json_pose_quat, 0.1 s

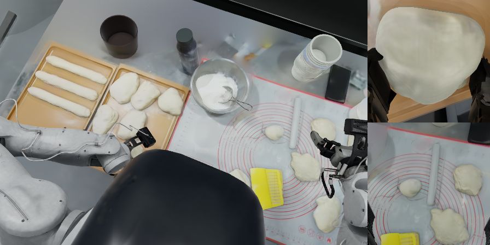R 455 -348 291, 78 21 -59, 25 -97 -2, 120. L 191 220 19, 6 -4 -100, -55 -84 0, 82. Camera 160 -5 1024, 23 9 -97, 36 -93 0
{"right": {"position": [0.455, -0.348, 0.291], "rotation": [0.066, -0.885, -0.110, -0.447], "gripper": 0.120}, "left": {"position": [0.191, 0.220, 0.019], "rotation": [0.009, 0.958, -0.284, 0.036], "gripper": 0.082}}

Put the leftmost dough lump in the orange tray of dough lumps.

{"left": {"position": [0.190, 0.220, 0.009], "rotation": [0.010, 0.958, -0.286, 0.036], "gripper": 0.041}}
